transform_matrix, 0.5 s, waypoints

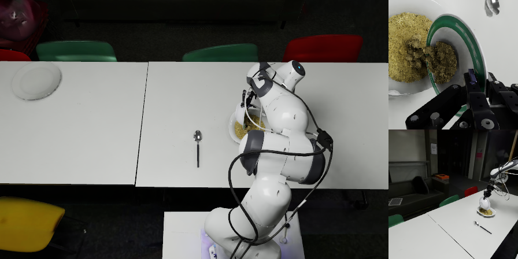R 601 -83 198, 9 45 -89, 22 86 46, 13. Camera -121 142 1363, 46 1 -89, 0 -100 -1
matrix: -0.972 0.220 0.087 0.601 0.236 0.862 0.449 -0.083 0.024 0.457 -0.889 0.198; gripper: 0.013

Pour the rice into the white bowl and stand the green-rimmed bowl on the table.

matrix: -0.975 0.181 0.128 0.582 0.219 0.701 0.679 -0.118 0.033 0.690 -0.723 0.202; gripper: 0.000
